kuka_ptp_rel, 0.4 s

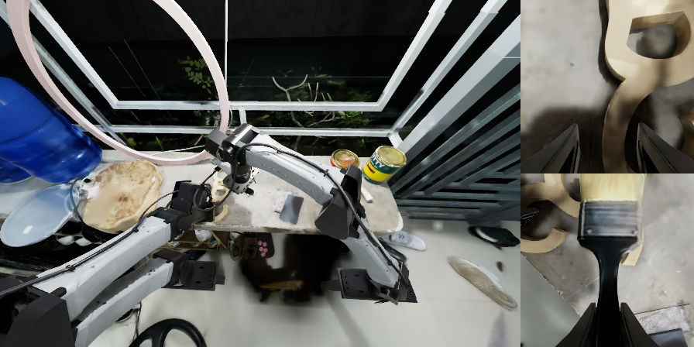R joints 59 139 142 -83 2 3, 262 128 126, 11 13 -99, 83 -56 2, 19. L joints -12 58 17 -19 -6 -11, 221 271 16, 50 0 -87, 1 -100 1, 46. Camera -25 34 619, 57 5 -82, 5 -100 -3

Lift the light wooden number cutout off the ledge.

R: PTP_REL {A1 0.01, A2 0.03, A3 0.02, A4 0.09, A5 0.08, A6 0.03}
R: GRIP(0.0)
L: PTP_REL {A1 0.04, A2 0.06, A3 -0.06, A4 0.15, A5 0.02, A6 0.04}
L: GRIP(46.2)
